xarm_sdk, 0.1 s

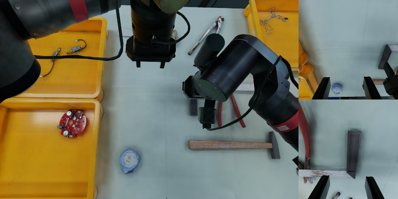R 334 -144 59, 13 -5 -99, 1 100 -5, 53. L 385 18 152, -14 0 -99, -1 -100 0, 53. Camera 142 34 612, 29 -3 -96, 0 -100 3
right.set_servo_cartesian([333.8, -144.3, 58.7, -177.1, 7.7, 179.5])
right.set_gripper_position(828)
left.set_servo_cartesian([384.7, 17.5, 151.7, -179.9, 7.8, -0.4])
left.set_gripper_position(828)

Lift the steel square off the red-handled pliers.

right.set_servo_cartesian([333.4, -143.1, 56.6, -177.1, 7.5, 179.2])
right.set_gripper_position(848)
left.set_servo_cartesian([384.8, 17.5, 151.7, -179.9, 7.8, -0.4])
left.set_gripper_position(846)
